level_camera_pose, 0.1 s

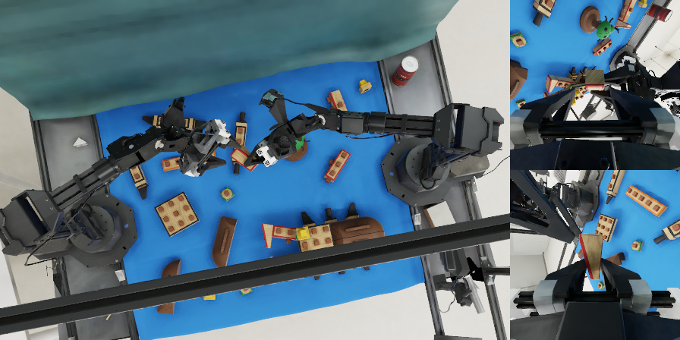R -13 1146 263, -76 54 -35, 33 79 51, 18. L -70 1116 277, 68 73 3, 61 -60 52, 54. Camera 1399, 0 98 21, 100 0 0
R497786316424554465533579551018 L482779319568573503561440552054

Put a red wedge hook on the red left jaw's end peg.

R497786316424554465533579551000 L483782320568573502562442553055
